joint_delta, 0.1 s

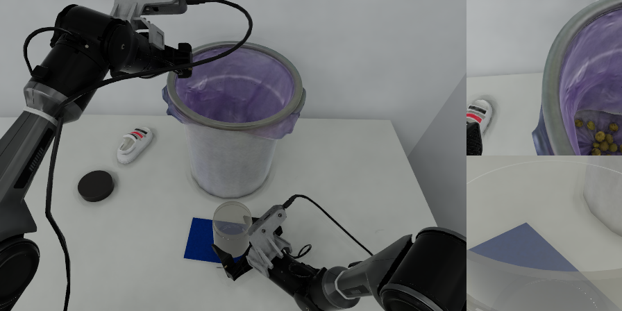R joints 44 111 -29 2 -56 -1, 297 4 41, 66 64 -39, 70 -72 0, 93. L joints -24 104 -118 10 60 -19, 481 140 343, 72 -12 -68, -8 -99 9, 93. Camera -8 16 690, 63 -1 -77, 0 -100 2

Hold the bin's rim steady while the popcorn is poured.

R500451548501505500501 L500500500500500500501
